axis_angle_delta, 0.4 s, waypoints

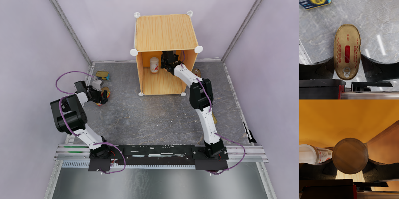R 614 -97 101, 83 -8 -55, -9 -100 0, 64. L 376 398 21, 63 -25 -74, -36 -93 1, 79. Camera -108 16 857, 49 3 -87, 1 -100 -3

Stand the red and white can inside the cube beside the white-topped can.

right position: 0.3 0.0 -2.5; rotation: -0.33 0.89 0.32 1.7; gripper: 2.3
left position: 0.6 -0.3 0.2; rotation: 0.39 -0.92 0.08 1.1; gripper: 8.0
